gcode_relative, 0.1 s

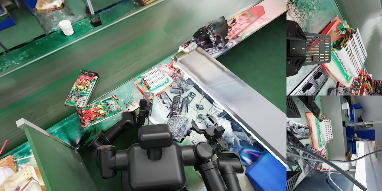R 265 -334 235, 93 27 -26, 27 -96 -4, 108. L 462 -9 96, 76 -19 -61, -24 -97 0, 35. Camera -132 48 1278, 49 -2 -87, -9 -100 -2

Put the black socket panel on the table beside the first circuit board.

T2 G91 G1 X4.9 Y12.8 Z-0.7 A0.0 B0.3 C1.8 S0.0
